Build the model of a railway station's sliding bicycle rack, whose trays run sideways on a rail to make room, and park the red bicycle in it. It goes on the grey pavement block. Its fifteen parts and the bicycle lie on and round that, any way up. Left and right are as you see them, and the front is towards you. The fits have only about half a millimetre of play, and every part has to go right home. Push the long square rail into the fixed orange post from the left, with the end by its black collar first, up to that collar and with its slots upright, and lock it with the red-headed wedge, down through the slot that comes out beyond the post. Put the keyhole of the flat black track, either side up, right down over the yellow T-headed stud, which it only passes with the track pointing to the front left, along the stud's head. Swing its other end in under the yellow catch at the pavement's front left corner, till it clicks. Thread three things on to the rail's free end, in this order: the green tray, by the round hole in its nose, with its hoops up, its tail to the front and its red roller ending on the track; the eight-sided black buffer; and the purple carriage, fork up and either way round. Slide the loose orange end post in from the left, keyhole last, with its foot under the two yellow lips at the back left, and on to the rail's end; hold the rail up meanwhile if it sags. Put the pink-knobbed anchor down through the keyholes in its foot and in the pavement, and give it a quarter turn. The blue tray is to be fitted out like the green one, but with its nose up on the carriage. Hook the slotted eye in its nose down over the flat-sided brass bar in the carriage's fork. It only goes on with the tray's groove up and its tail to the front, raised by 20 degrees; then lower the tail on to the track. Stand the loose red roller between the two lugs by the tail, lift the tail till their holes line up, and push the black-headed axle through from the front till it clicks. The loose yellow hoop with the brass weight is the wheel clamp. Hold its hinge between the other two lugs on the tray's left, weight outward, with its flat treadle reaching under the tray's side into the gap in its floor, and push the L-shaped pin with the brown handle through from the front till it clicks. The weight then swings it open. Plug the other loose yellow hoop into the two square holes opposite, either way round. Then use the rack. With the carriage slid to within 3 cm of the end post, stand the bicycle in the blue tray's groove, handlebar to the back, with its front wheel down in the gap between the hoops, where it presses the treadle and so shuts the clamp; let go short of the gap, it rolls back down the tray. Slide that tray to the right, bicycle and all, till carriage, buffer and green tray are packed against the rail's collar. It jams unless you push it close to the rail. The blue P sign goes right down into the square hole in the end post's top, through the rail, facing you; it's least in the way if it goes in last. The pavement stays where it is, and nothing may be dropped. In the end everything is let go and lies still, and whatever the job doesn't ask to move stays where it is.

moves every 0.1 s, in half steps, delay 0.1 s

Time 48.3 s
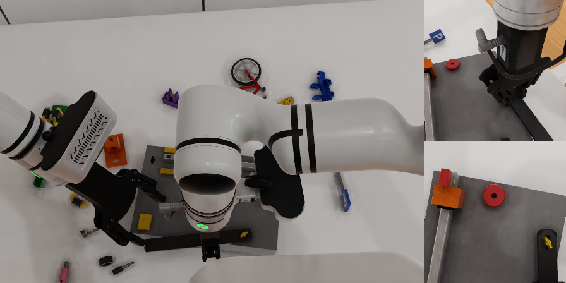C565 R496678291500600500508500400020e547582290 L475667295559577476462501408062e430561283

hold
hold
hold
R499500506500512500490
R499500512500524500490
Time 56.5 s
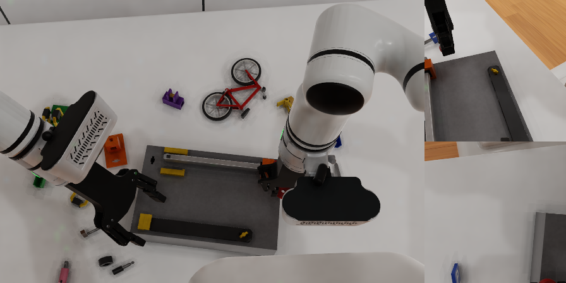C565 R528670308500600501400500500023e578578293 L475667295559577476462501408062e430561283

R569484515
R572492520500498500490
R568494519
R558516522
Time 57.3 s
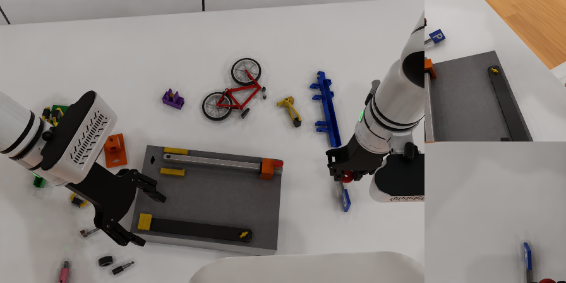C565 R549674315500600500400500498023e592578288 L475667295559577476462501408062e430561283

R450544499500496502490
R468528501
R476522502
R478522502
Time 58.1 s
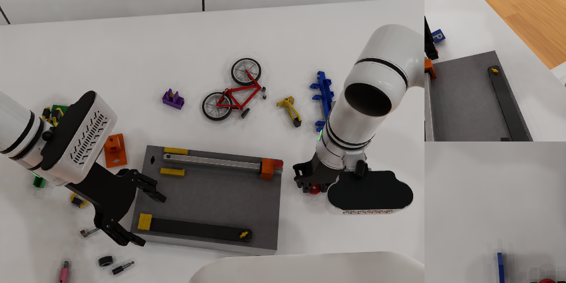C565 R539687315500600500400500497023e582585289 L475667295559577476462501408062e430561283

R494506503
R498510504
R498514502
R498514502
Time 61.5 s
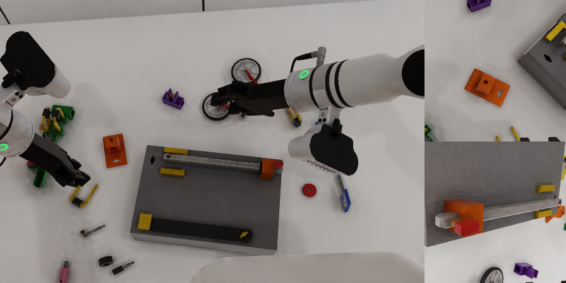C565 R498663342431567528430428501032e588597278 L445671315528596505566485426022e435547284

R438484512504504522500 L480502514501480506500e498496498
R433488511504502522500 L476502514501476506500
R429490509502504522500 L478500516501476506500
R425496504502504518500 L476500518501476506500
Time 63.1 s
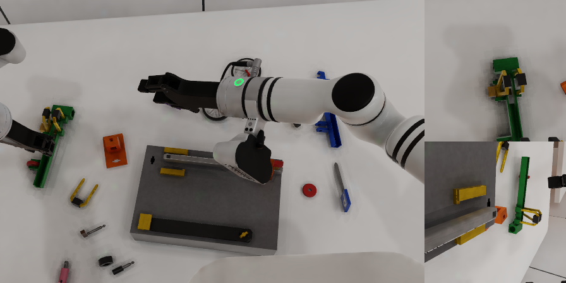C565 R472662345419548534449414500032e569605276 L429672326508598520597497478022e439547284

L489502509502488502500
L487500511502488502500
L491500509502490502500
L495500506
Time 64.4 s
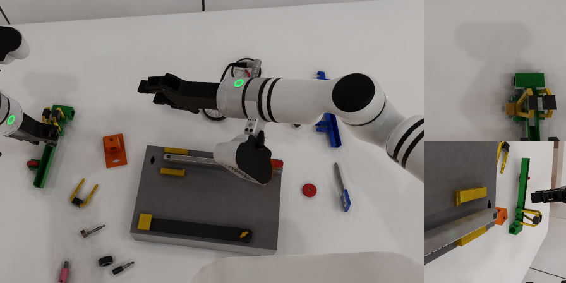C565 R472662345419548534449414500032e570604276 L427682334504597523599499488022e442559286

L502524504
L500520502
L500516502
L500516500
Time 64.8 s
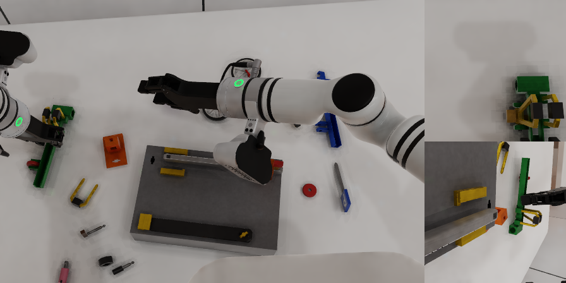C565 R472662345419548534449414500032e570604276 L428686335504597522599499488022e442565286

L500516500
L498516500
L500514498500500500495
L500512500500500500495
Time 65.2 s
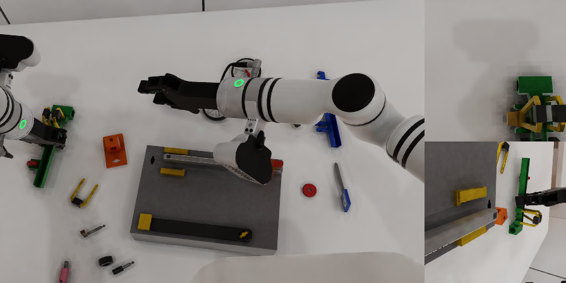C565 R472662345419548534449414500032e570604276 L428689335504597522599499488021e442568285

L500506500500500500479
L498502498500500500481
L498502498500500500487
L498502498500500500487
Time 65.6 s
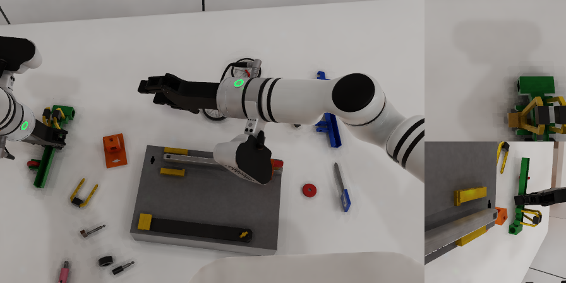C565 R472662345419548534449414500032e570604276 L428689336504597523599499488014e442568285

L500502498500500500486
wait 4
L505470494
L511440491
L536426486
L559430472502500502490
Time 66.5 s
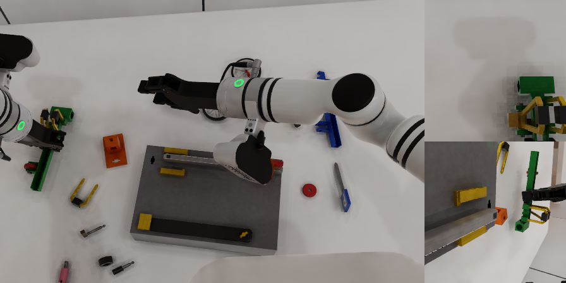C565 R472662345419548534449414500032e570604276 L430683332504598522599499488014e444561286

L570452461
L564466468
L555474470
L556478468
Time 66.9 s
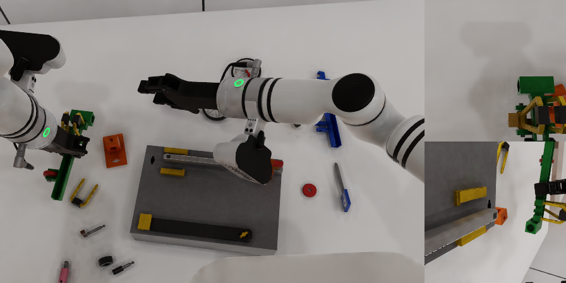C565 R472662345419548534449414500032e570604276 L444674323503598521599499488014e452545285

L556478468500500500490
L556480468
L556484468
L556490468
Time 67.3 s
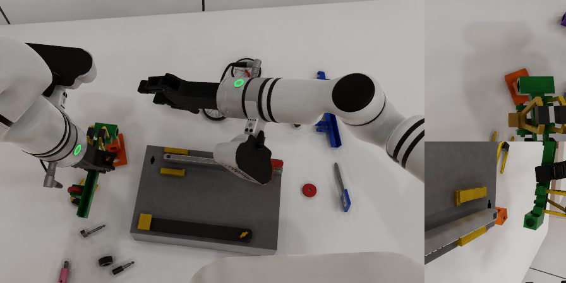C565 R472662345419548534449414500032e570604276 L455671316503598521599499488014e457539283

L551492471500500500490
L532494481e525492493
L526504487
L524512486
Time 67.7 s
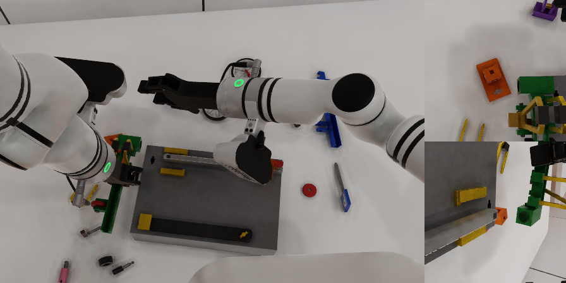C565 R472662345419548534449414500032e570604276 L463670311503598521599499488014e460537282

L526514487
L517512488e522510498
L513510491e526508499
L513508491500508504490e520506498
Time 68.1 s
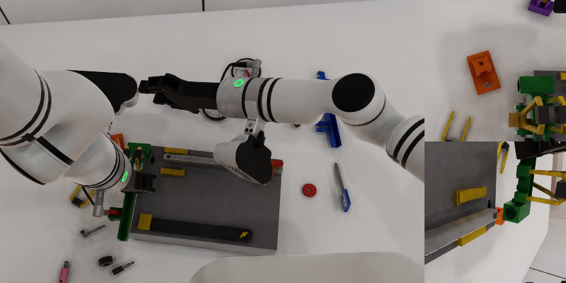C565 R472662345419548534449414500032e570604276 L467673309504598521600498491014e461539282

L509506493500506504490
L510502499
L512502503
L510500503
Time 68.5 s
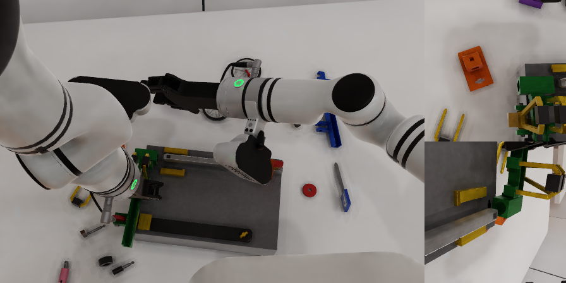C565 R472662345419548534449414500032e570604276 L470674308503598520599500488014e465540282

L506500503
L506498503
L504498502
hold
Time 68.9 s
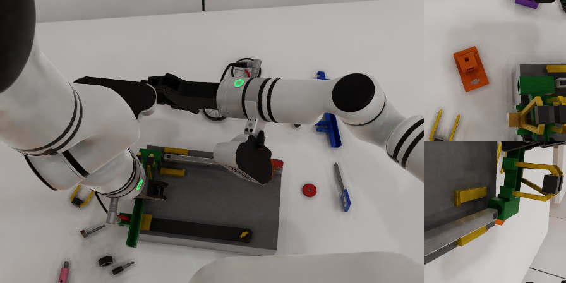C565 R472662345419548534449414500032e570604276 L471674307503598520599500488014e466540282

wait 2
L500500504
L500500504
hold
L502500500
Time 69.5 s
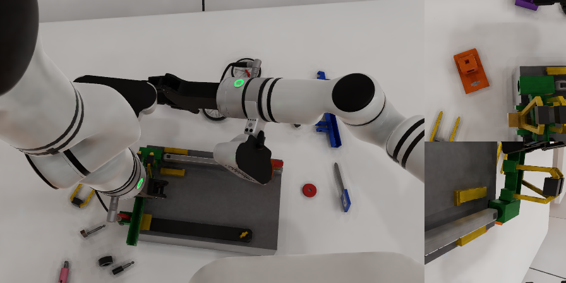C565 R472662345419548534449414500032e570604276 L471674308502598520599500488014e467540282

L504500500
L504500500
L504500500
hold
L504500500
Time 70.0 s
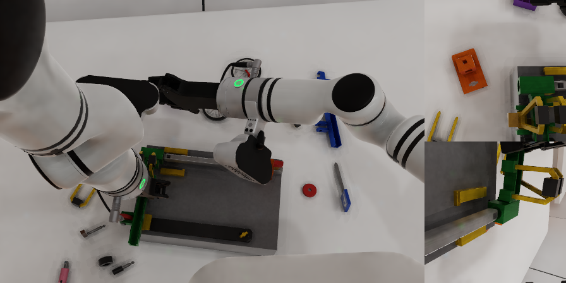C565 R472662345419548534449414500032e570604276 L472674308502598520599500488014e467540281

hold
L504500500
L504500500
L504500500
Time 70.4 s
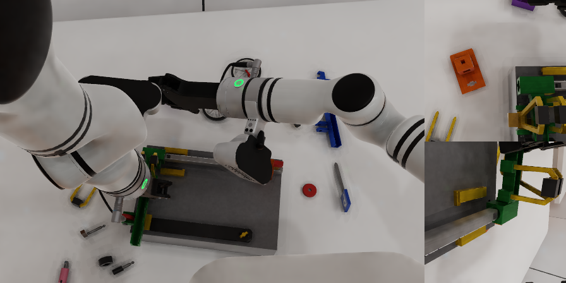C565 R472662345419548534449414500032e570604276 L472674308502598520599500488014e468540281

L504500500
hold
hold
hold
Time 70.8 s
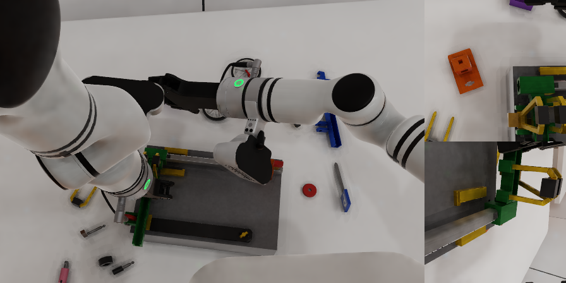C565 R472662345419548534449414500032e570604276 L473674308502598520599500488014e469540281

hold
L504500500
L508500501
L510500499
L510500499
L510500499
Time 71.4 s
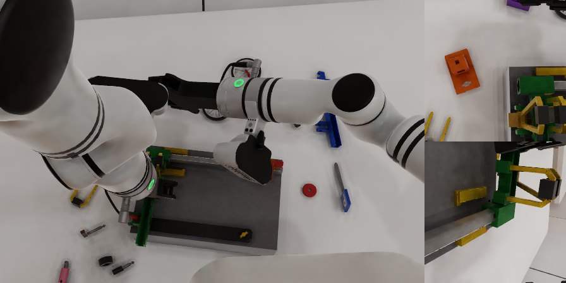C565 R472662345419548534449414500032e570604276 L475674308502598520599500488014e471540280

L510500499e500500500
L510500499e498500502
L510500499502500498490e498500502
L506500501e492500503
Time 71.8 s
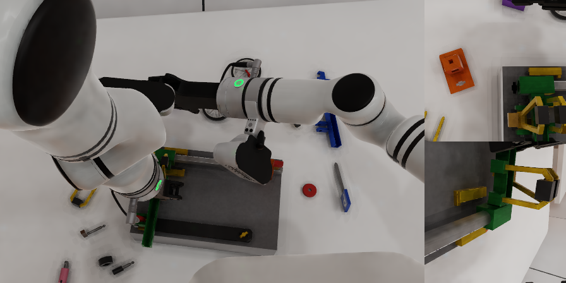C565 R472662345419548534449414500032e570604276 L476674308503598521599500489014e473540280

hold
hold
hold
hold
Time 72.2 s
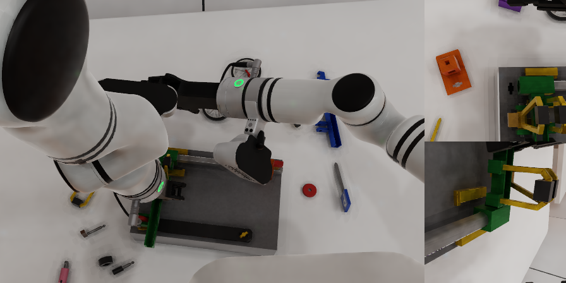C565 R472662345419548534449414500032e570604276 L477674307503598521599499488014e472540280

L500500500500500500514
L500500500500502500508
L500500500500502500505
hold
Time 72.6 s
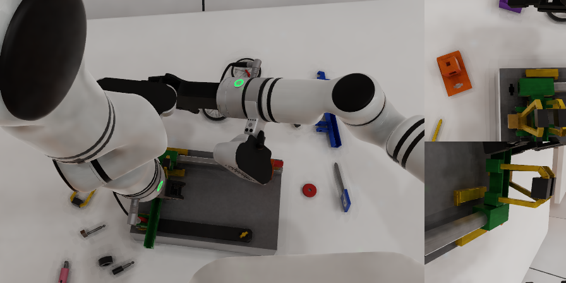C565 R472662345419548534449414500032e570604276 L477674308503598522599499488021e472540280

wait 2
L500488496
L501474492
L501452492
L499440492
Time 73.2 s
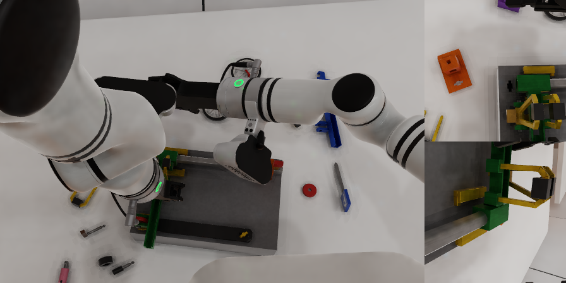C565 R472662345419548534449414500032e570604276 L477669306503598521599499487021e472536278

L498460500
L500486504
hold
hold
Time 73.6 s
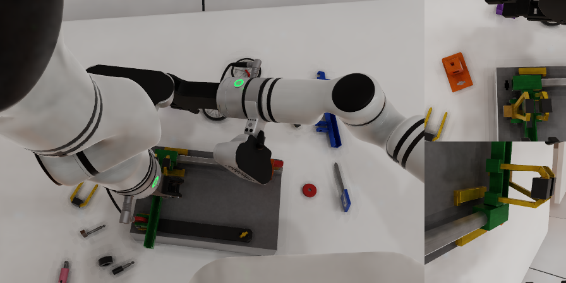C565 R472662345419548534449414500032e570604276 L477665305504598521599499487021e472531276

Le502498498
Le502498498
L500498500e502498498
Le502498498
hold
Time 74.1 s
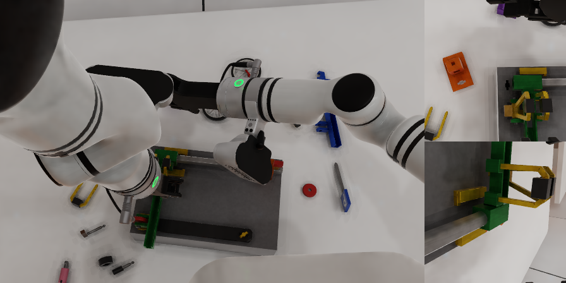C565 R472662345419548534449414500032e570604276 L477664305503598521599499488021e473531276

hold
hold
hold
R528490503 L498480504498508500500
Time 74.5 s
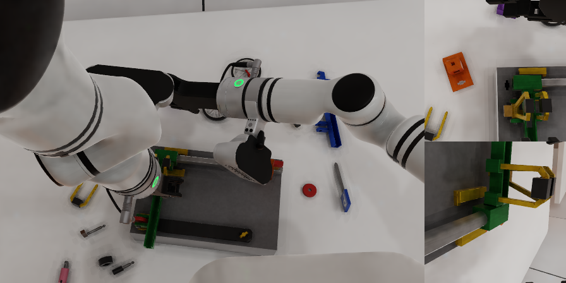C565 R472662345419548534449414500032e571604276 L477664305503598521599499488021e473530275

R556480506 L495460508498518502500
R575480512 L496450516500524502500
R552490507 L501468508500516500500
R548488505 L501480510500514500500
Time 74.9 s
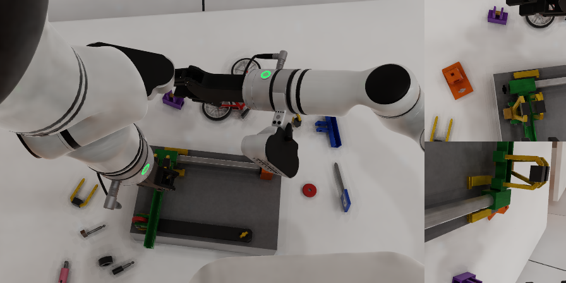C565 R483658347419548534449414500032e579603276 L476657307505598520597500475021e473525273

R558482502 L497482508498522500500
R575480510 L497478514498524500500
R550488507 L497486512498514500500
R548486505 L499492510500516500500
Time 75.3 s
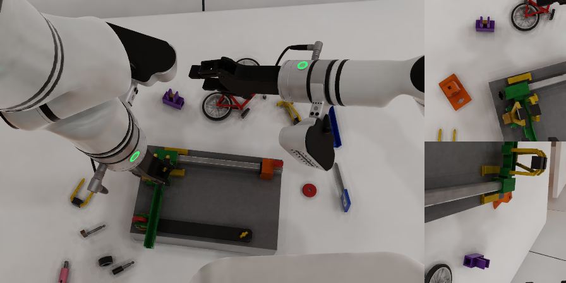C565 R494654348419548534449414500032e587601274 L475654308507598517593500462021e471523272

R558480502 L499494510500522500500
R575480512 L497492512498522500500
R548488505 L497496508498514500500
R548486505 L497498510500514500492
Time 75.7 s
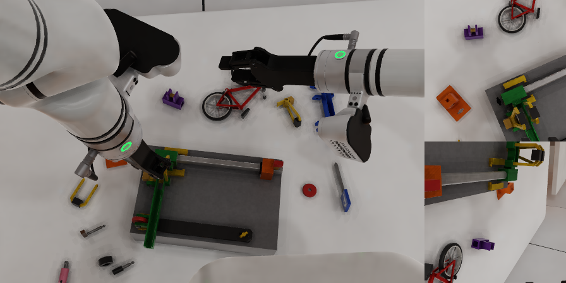C565 R504651349419548534449414499032e593599273 L475652310509598515587499450021e468523273

R560482504 L497498510498520500492
R575478512 L497498512498522498495
R550488505 L495500510500514498500
R520496500 L495500510500520498500
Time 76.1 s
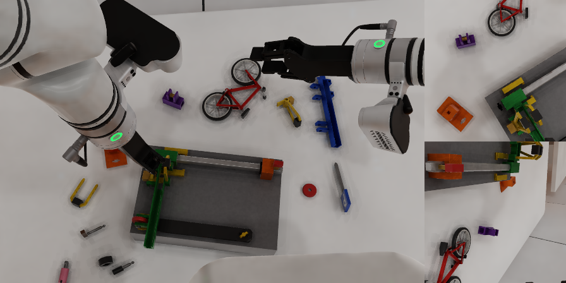C565 R517646351419548534449414499032e597597272 L474652312512598513579499438014e465524274

R502502496 L497500514498534500500
L494502519498536498500
L494504517500536498500
L492504515500536496500
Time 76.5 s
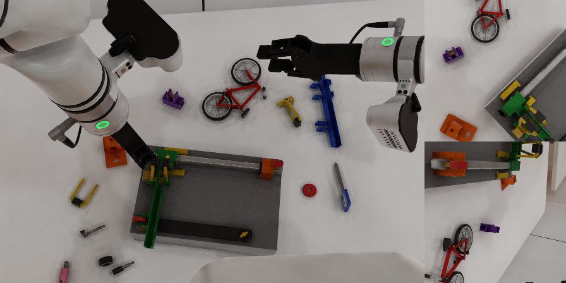C565 R517646351419548534449414500032e598596272 L473652315515598509559498420014e460526277

L494504517500536496500
L492506519500534496500
L494508517500536496500
L492512515500536496500e488530515
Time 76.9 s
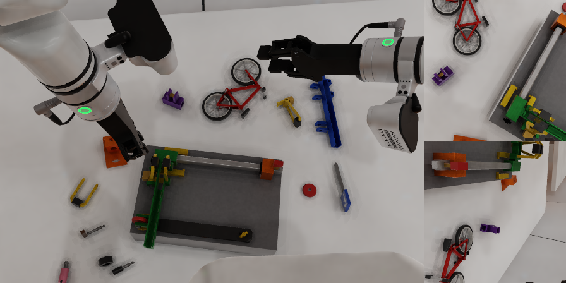C565 R517647350419548534449414500032e598596272 L472653318519598505538497407014e454530280

L492514515500534496500e494534516
L495524514501534494500
L494530516501536494500
L493546513501534494500
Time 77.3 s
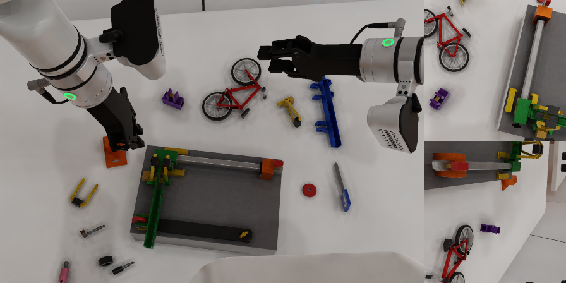C565 R517647350419548534449414500032e598596272 L470656322524597500508498400014e451539283

L495556512503534494500
L496542502500520498500e505550511
L502536498498508498500e515540508
L508536501500506498500
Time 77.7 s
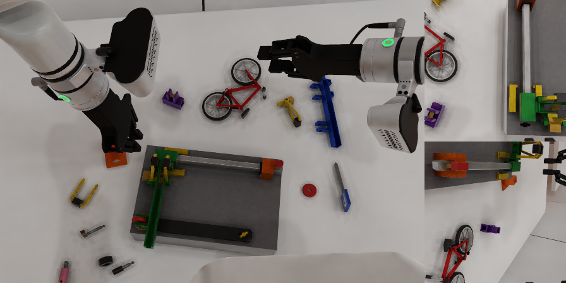C565 R517647350419548534449414500032e598596272 L469663324526597497492499400014e449549286

L504538498500506498500
L502532498
L504520498
L506516497
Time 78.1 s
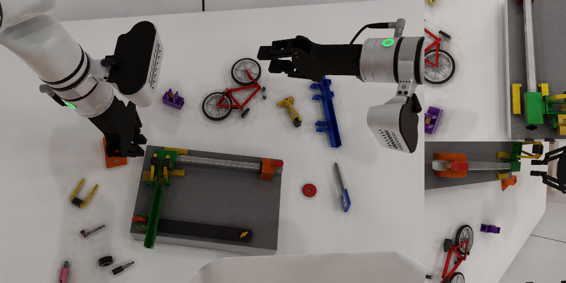C565 R517647350419548534449414500032e598596272 L469669324526596497489500401014e449555286

L506516499
L508518499
L508518499
L508516499
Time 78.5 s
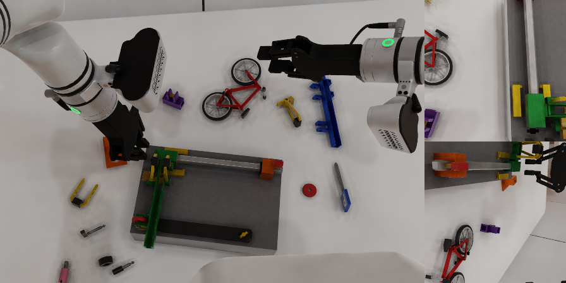C565 R517647350419548534449414500032e598596272 L470672324526596497488500401014e450557286

L506514497
L504510498
L502506498
L502502498
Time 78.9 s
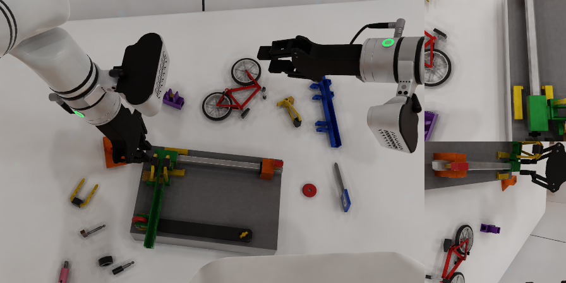C565 R517647350419548534449414500032e598596272 L470674324526596497488500401014e450559286

L504502498
L504502498
hold
hold
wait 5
